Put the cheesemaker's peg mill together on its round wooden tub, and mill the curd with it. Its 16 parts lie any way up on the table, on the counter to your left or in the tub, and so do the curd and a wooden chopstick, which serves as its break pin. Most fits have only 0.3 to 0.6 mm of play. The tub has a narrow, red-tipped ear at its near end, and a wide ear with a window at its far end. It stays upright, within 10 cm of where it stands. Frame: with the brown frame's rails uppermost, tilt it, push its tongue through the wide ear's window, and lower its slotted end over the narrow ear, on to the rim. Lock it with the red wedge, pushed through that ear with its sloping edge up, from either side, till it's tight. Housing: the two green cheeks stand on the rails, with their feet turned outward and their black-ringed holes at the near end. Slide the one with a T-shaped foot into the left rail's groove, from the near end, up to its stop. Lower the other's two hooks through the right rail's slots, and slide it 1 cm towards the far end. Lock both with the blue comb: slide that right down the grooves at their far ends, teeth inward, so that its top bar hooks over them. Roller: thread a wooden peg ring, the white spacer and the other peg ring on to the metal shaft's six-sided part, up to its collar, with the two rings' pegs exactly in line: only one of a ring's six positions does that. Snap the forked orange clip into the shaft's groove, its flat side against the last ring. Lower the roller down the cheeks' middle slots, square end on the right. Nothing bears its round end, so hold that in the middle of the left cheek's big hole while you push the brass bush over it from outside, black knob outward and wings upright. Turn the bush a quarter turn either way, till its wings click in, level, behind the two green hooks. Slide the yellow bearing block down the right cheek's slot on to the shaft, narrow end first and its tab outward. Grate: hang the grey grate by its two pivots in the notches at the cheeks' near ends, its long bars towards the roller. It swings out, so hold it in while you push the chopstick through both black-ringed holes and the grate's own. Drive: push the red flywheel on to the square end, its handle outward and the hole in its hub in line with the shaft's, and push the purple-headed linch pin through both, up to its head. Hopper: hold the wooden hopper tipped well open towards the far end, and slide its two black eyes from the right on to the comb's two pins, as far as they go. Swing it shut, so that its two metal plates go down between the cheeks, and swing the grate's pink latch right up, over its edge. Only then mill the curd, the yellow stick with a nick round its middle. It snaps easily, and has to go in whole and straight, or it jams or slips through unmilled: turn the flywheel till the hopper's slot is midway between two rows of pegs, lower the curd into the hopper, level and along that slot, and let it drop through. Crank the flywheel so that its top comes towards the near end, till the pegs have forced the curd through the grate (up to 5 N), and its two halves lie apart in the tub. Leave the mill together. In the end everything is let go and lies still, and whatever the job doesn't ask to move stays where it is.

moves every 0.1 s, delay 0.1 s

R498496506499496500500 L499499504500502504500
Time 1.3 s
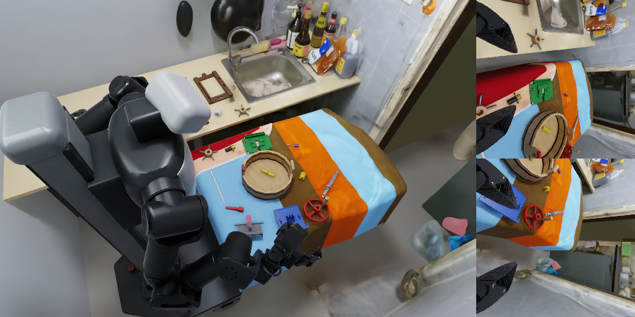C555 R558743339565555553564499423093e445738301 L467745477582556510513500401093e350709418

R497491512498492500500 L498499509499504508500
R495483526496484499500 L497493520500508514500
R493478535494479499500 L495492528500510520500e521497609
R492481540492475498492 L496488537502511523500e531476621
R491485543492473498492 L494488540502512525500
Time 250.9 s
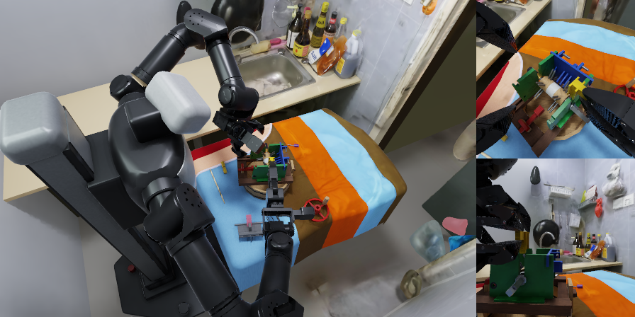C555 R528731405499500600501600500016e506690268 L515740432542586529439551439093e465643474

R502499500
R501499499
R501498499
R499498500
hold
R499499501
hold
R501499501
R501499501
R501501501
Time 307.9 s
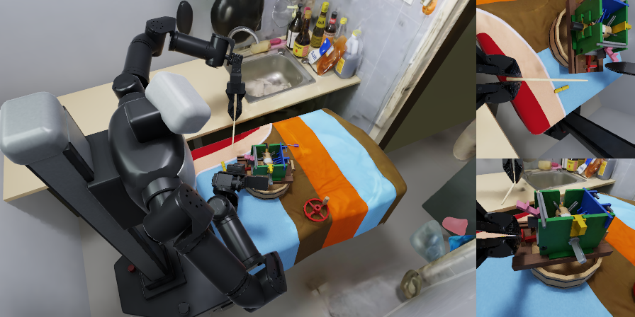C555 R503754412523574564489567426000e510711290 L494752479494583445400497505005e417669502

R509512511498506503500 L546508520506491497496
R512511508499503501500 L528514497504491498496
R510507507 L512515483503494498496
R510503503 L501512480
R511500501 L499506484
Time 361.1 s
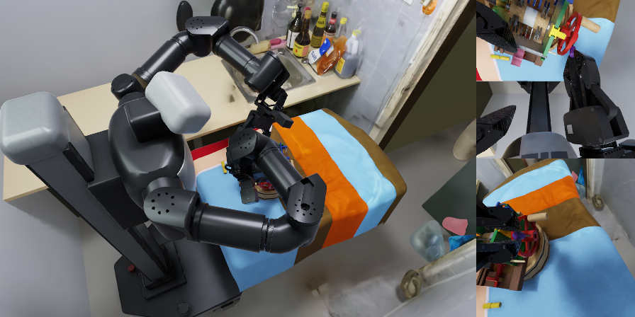C555 R525743393542587525410544498013e533663316 L502732415461579452425443468093e464653480

R499500505
R499500505
R499500505
R500500505
R500500503
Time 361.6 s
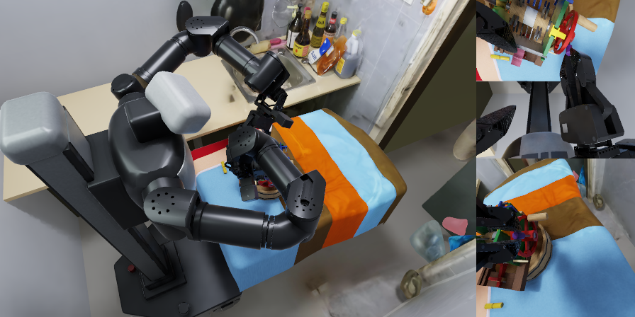C555 R524743395542587525410544498013e534663318 L502732415461579452425443468093e464653480

hold
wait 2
R501502501
R502504500
R503505500
R503506500
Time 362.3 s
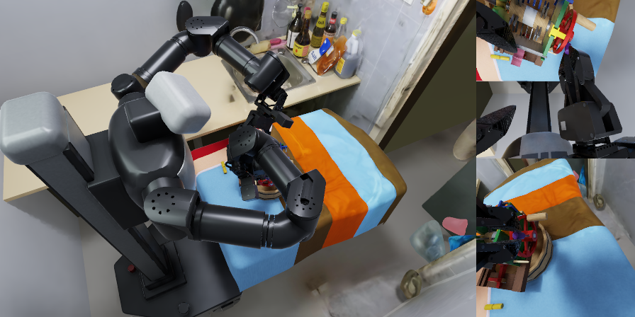C555 R525744396542587525410544498013e534664319 L502732415461579452425443468093e464653480

R503506500
R503506500
R503506500
R503506500
R503505500
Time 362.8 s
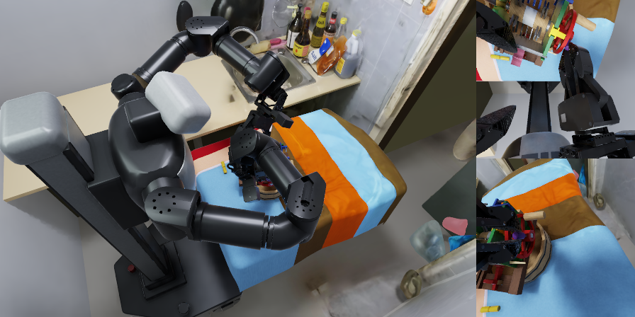C555 R526747396542587525410544498013e534666319 L502732415461579452425443468093e464653480

R503505499
R502504499
R503504500
R503505500
R502503499
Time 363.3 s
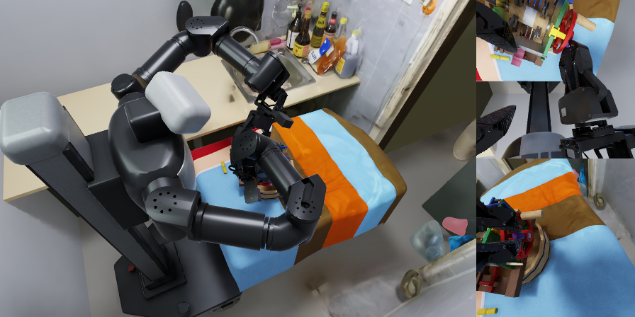C555 R527749396542587525410544498013e534667318 L502732415461579452425443468093e464653480

R502503499
R502503500
R502503500
R502503499
R502503499
R502503500
R502503500
R502503499
R502503499
R502503500
R502503500
R502503499
R502503499
R502503500500501500514
R502503500500501500509
R502503499500500500507
hold
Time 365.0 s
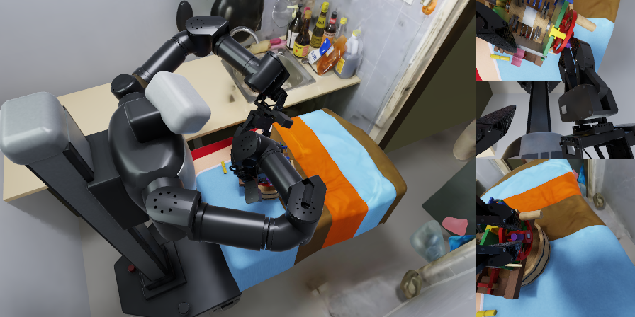C555 R528750396542587525410544498021e534668318 L502732415461579452425443468093e464653480

hold
hold
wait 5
R497493498 L493501505502498501500
R494487497 L487503510504496502500
R492479496 L477506519507493503500
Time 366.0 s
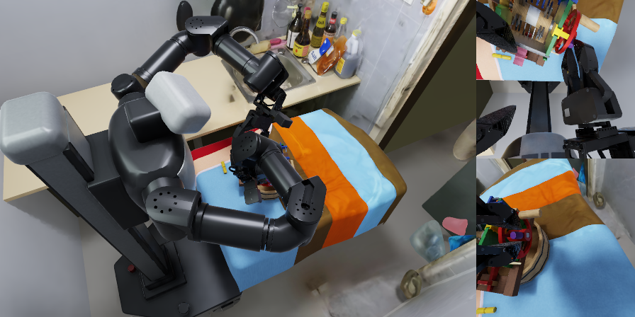C555 R527749395541588525410543497021e534667318 L500733416461579453426442465093e462653481

R491475495 L469508525509490504500
R492475495 L461509531510487505500
R494477496500499498500 L457509534511486505500
R497486498 L455510536512485505500e467490519
R500494501 L456511536512485505500e466484515
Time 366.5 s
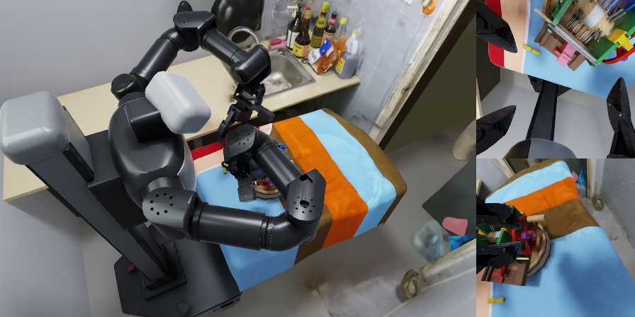C555 R522738392542587525410544497021e533660316 L482738431464584459441445440093e450654490

L456512541513484505500
L453512541513483506500
L453512539512483505500
L453512539512483504500e454485509
L453512538511483504500e451486506
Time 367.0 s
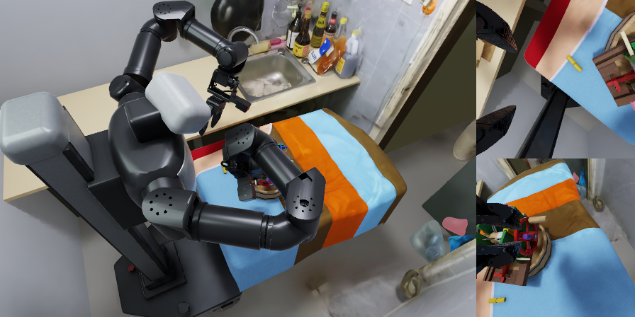C555 R522738393542587525410544496021e533659317 L460744450467589469467458416093e430650497

L452512538512483504500
L452513537511482503500
L453512535510482503500
L453512534510481502500e441507495
L455513534510481501500e448489488
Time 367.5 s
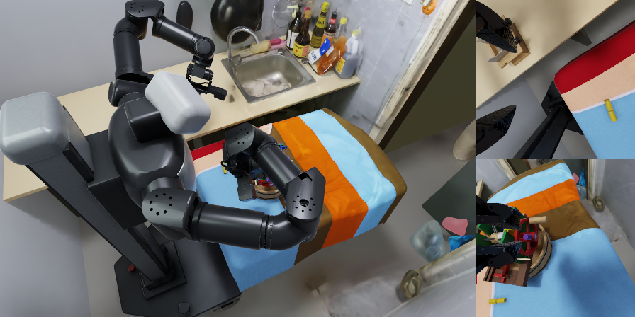C555 R522737393542587525410544497021e533659317 L436750470470593478496476403093e403649499

L451513539512480501500e453473481
L445514542512478501500e457463475
L443513541512478501500e463463473
L446511536511480501500
L463507523507486501500
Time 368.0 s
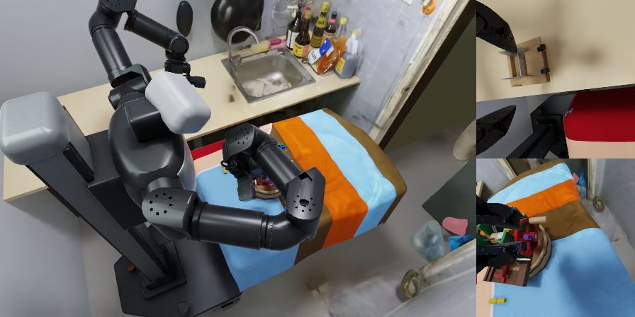C555 R522737393542587525410544497021e533659317 L415757488475596488527495404093e385638491

L477504514504491501500
L490502508502496500500
L496500504
hold
hold
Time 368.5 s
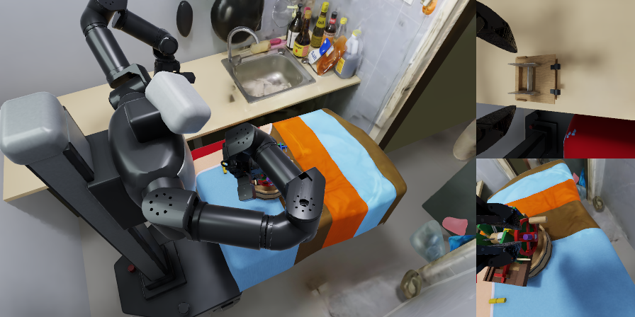C555 R522737393542587525410544497021e533659317 L406758494475596490538500407093e381634487

hold
L499507500
L497515499
L494522496
L492525496
L492522496
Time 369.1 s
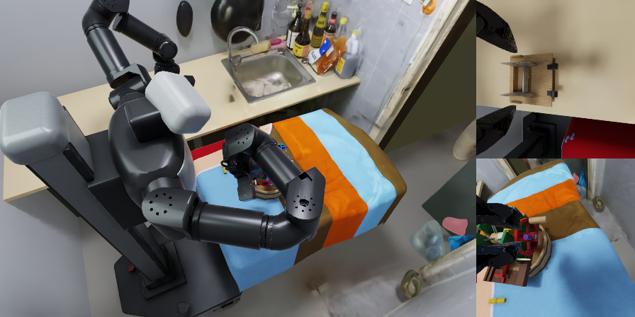C555 R522737393542587525410544497021e533659317 L405764494476597491538500407093e381637488

L494518497
L495515498
L495513498
L496510498
L497509498
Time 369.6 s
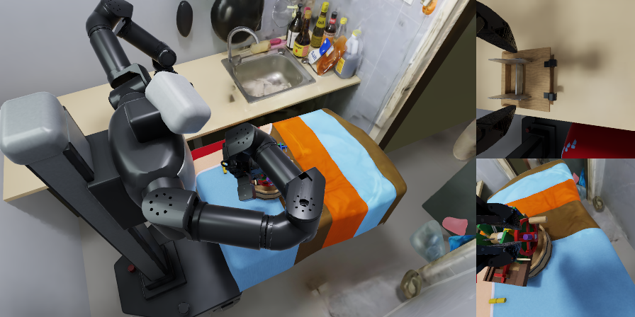C555 R522737393542587525410544497021e533659317 L403772492476597490538500407093e381642491

L498505499
L498502500
L499501501500499500460
L499501500500499500460
L500500500500500501460
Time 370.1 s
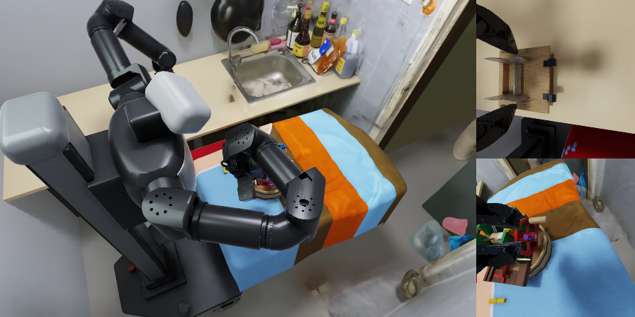C555 R522737393542587525410544497021e533659317 L403774492476597490538500408081e381643491

L500500499500500501460
L500500500500500500460
L500500500500500500460
L500500500500500500460
hold
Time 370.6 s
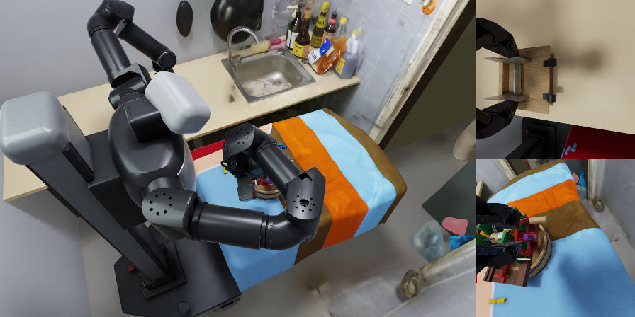C555 R522737393542587525410544497021e533658316 L403774492476596490538500408072e381642491

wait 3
R498492499 L500495500
R495484497 L500489500
R492474500504497500500 L502478499
R490468503508494501500 L504470500
R488471509515489502500 L515468494493496499490
R487477515521485503500 L526470486486491498490
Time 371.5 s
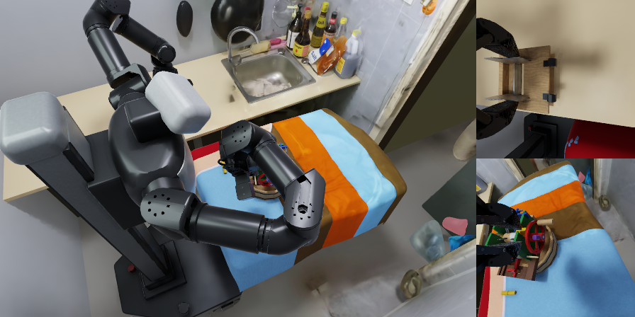C555 R518727393539586534410543494021e531656310 L403765491475596487540498408072e381638489

R484482515522483504500 L537472484482488497490
R484482515522483504500 L541473481479487497490
R485481514522484504500 L544474480478486497490e525515516
R486481512522484504500 L543474479478486498490e527514515
R484483511522483504505e445510428 L540473479478486499490
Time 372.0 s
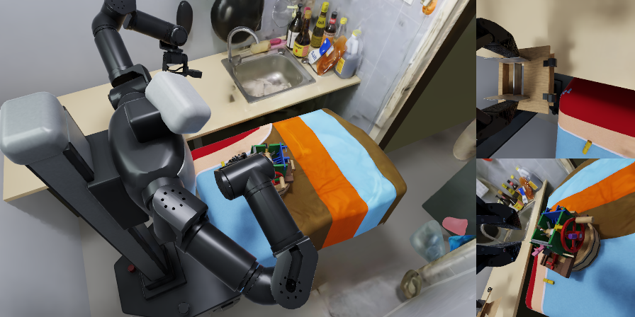C555 R512717403517566573410541484021e522672284 L422750479487585449558465427072e388643494

R482486510522481504505e445500439 L541474478477486498490
R480491507521481504500e456499458 L541474478477485497490
R482495506520482505500e474505478 L541474477477485497490e532502507
R487497507518484506500 L540473477477486499490
R490496509517486506500 L538475478478488499490
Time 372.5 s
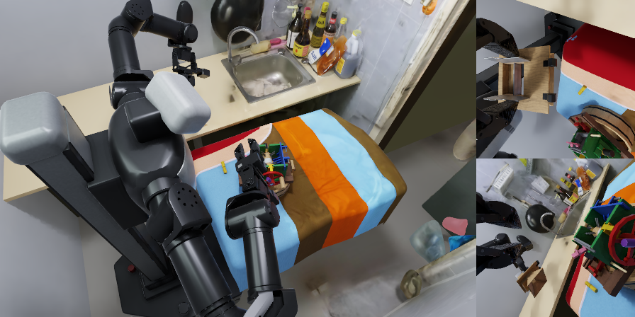C555 R503705410486530594416546473025e504675263 L444735467509555417570438466072e401650499

R493497508512490504500 L537475476477487499490
R496500505507494503500 L537474476477487499490
R498499502504497501500 L538473476477487499490
R499503501 L539473476477486499490
R499502500 L538473475476486499490
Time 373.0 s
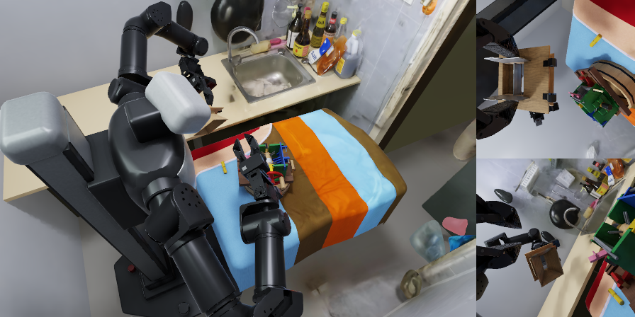C555 R500703413472513595417547469025e506682266 L465721455533517407571430512072e414653501

L537474475476487499490
L538473475476487498490e522508499
L538473474477487498490e524507498
L535474473478489499490
L533475477478488499490
